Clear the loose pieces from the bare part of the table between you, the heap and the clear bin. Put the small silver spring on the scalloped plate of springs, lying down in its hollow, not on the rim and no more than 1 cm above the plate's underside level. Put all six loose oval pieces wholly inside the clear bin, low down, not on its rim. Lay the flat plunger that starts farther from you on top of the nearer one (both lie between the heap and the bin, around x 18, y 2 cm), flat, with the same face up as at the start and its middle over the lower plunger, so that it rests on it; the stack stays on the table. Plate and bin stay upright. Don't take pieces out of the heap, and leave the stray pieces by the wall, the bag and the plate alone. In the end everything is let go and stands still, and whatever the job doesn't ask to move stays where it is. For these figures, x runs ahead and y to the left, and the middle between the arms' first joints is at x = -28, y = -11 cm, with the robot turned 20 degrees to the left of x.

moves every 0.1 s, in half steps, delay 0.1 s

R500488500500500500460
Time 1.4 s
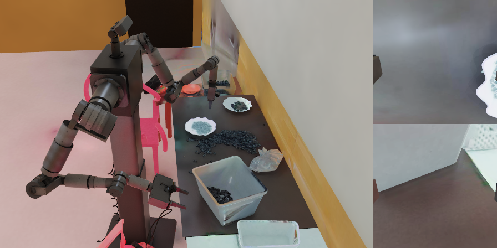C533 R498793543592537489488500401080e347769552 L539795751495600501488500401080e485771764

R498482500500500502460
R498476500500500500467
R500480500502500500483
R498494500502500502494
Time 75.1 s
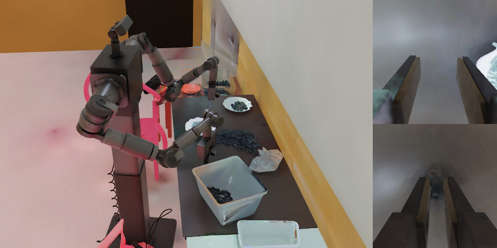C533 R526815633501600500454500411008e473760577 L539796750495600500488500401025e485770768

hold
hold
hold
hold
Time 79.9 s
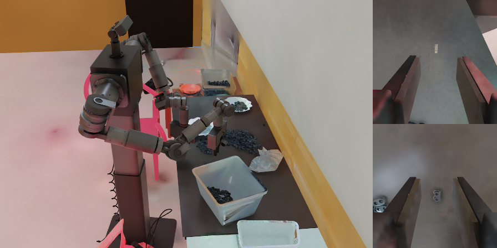C533 R538795628501600500455501411021e482748579 L496806649500600500413500550025e483764719

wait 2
L500510500
L500520500
L500522502
L500518502e477516497
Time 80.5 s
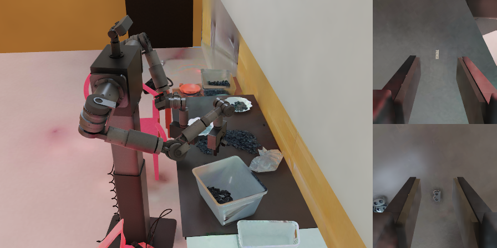C533 R538795628501600500455500411021e482748579 L495808648500600499414500550025e482765719

L500516502e473518495
L496518499
L498512498
L500510500
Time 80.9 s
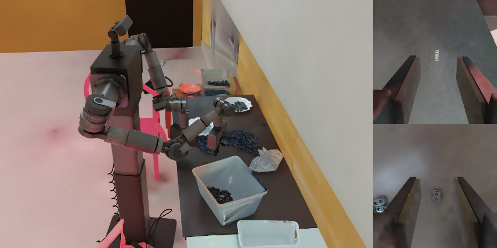C533 R538795628501600500455500411021e482748579 L496812649500600500414500550025e479767720

L500510500
L500510500e479512495
L500510500e475512493
L494510499
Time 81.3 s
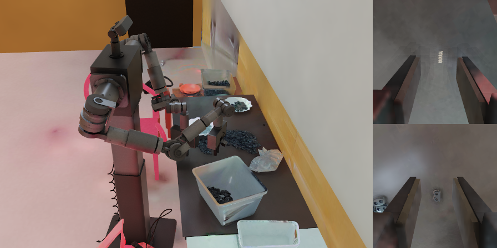C533 R538795628501600500455500411021e482748579 L496814649500600500414500550025e478768719

L498508500
L500508500
L500506500
L500506500
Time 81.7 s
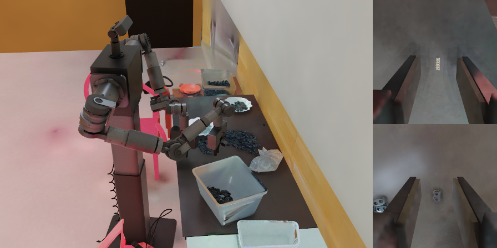C533 R538795628501600500455500411021e482748579 L496815649500600500414500550025e476769719

L500506500e485508496
L500506502e483508496
L496506500
L500504500
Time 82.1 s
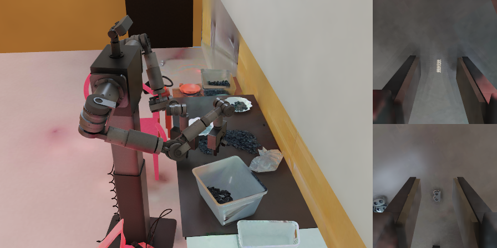C533 R538795628501600500455500411021e482748579 L496817649500600500414500550025e474770719

L500504500
L500506500
L500506500
L500504500
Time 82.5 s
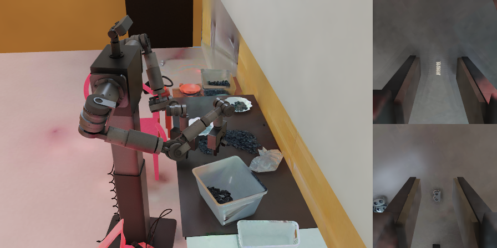C533 R538795628501600500455500411021e482748579 L496818649500600500414500550025e474770719

L500504500e487506496
L500504500e487506496
L498504498
hold
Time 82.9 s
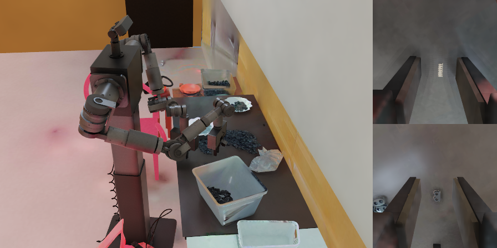C533 R538795628501600500455500411021e482748579 L496818648500600500414500550024e472771718

hold
hold
L498500500500500500477
L498500500500500500477
L500500500500500500494
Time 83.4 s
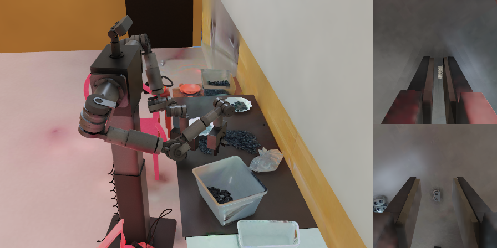C533 R538795628501600500455500411021e482748579 L496818648500600499414501550002e472771718

hold
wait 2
L500488500
L500476500
L500472500
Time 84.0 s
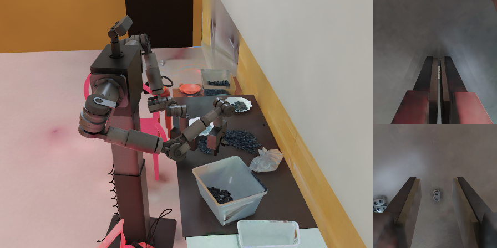C533 R538795628501600500455500411021e482748579 L496817649500600501414500550002e472771718

L502482498
L502494498
hold
hold
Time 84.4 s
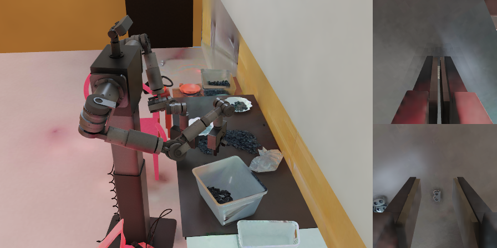C533 R538795628501600500455500411021e482748579 L496815649500600501414500550002e474770719

L511496521500494502499e510502513
L531482575503486508499e532502548
L559460634505478511499e559498585
L580436675507472507499e577490615
L583420681506472501499e576480624
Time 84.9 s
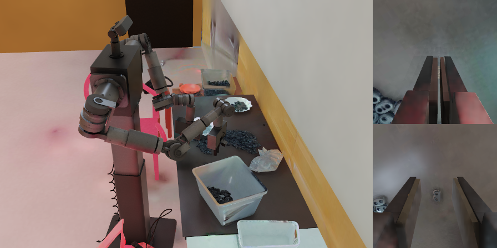C533 R538795628501600500455500411021e482748579 L504806672492600503408491537002e482769731

L572420662506478497499e564474611
L548442609503486496499e541478573
L522476546501494496499e516490532
L505496511
